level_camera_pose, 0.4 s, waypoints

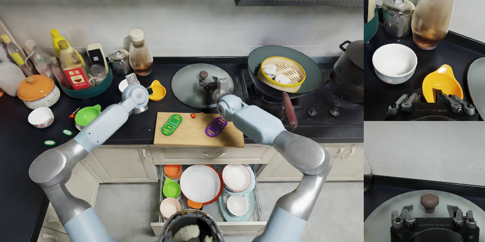R 126 791 830, -24 34 91, 97 0 25, 70. L -180 807 746, -4 69 72, 94 -21 25, 23. Camera 891, 0 82 58, 100 0 0
R532698457476534591597500525070 L455702437496569572594479525023

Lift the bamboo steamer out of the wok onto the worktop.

R538689456474538589596500528027 L448701430498569572597485517034
